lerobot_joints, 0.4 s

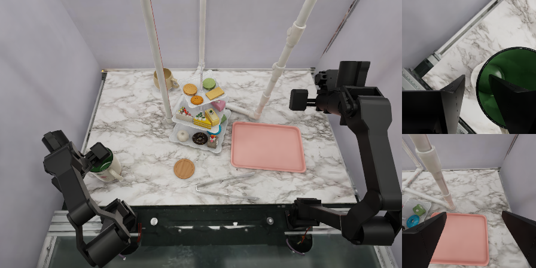R joints -2 71 83 -57 0 0, 328 -321 307, 70 -3 -71, -4 -100 1, 84. L joints 40 60 43 -53 0 -7, 171 446 108, 27 22 -94, 72 -69 5, 36. Camera -106 44 850, 49 -1 -87, -1 -100 0
{"right_j1.pos": -2.3, "right_j2.pos": 70.9, "right_j3.pos": 83.0, "right_j4.pos": -57.5, "right_j5.pos": 0.4, "right_j6.pos": -0.5, "right_grip.pos": 98, "left_j1.pos": 39.7, "left_j2.pos": 60.2, "left_j3.pos": 43.1, "left_j4.pos": -52.8, "left_j5.pos": 0.2, "left_j6.pos": -7.4, "left_grip.pos": 41}

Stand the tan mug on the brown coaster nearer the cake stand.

{"right_j1.pos": -2.3, "right_j2.pos": 70.9, "right_j3.pos": 83.0, "right_j4.pos": -57.5, "right_j5.pos": 0.4, "right_j6.pos": -0.5, "right_grip.pos": 100, "left_j1.pos": 39.9, "left_j2.pos": 59.8, "left_j3.pos": 44.7, "left_j4.pos": -55.0, "left_j5.pos": 0.1, "left_j6.pos": -6.7, "left_grip.pos": 39}
